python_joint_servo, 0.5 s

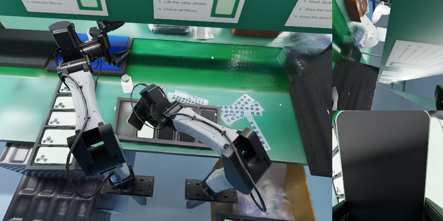R joints 48 84 59 -23 -3 72, 264 132 146, 41 52 -75, -24 -73 -64, 70. L joints 27 86 84 -11 75 -90, 396 188 403, 66 -75 -6, 20 10 97, 97. Camera -126 16 832, 51 2 -86, 7 -100 1
right.servo_j([0.838, 1.467, 1.028, -0.403, -0.045, 1.255])
right.gripper.move(0.070)
left.servo_j([0.474, 1.496, 1.467, -0.200, 1.313, -1.571])
left.gripper.move(0.097)

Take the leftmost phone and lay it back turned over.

right.servo_j([1.062, 1.757, 1.340, -0.640, 0.368, 1.144])
right.gripper.move(0.059)
left.servo_j([0.489, 1.506, 1.476, -0.197, 1.311, -1.572])
left.gripper.move(0.098)
